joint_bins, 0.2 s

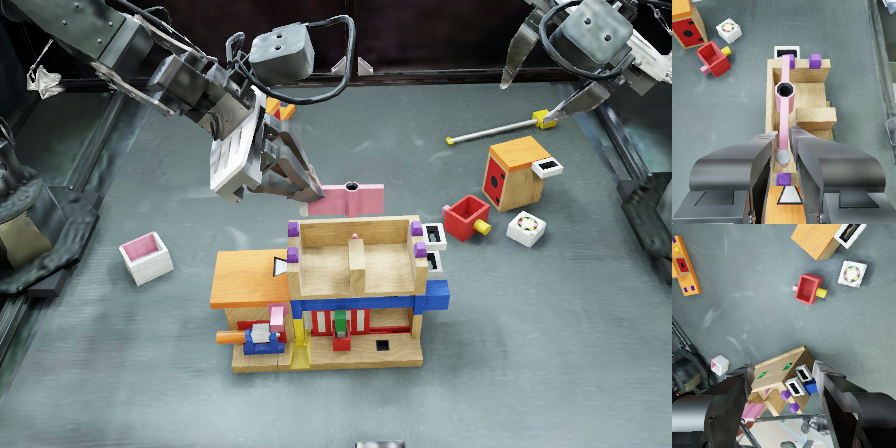R joints 16 -32 31 -16 67 -37, -23 -184 246, 14 44 -89, -51 -74 -45, 50. L joints -23 -8 27 32 33 -46, -112 46 200, 2 -70 -71, -100 -3 0, 6. Camera -562 8 586, 72 3 -70, 1 -100 -3

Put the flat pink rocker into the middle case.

127 125 129 132 141 152 210 128 130 132 134 122 122 0
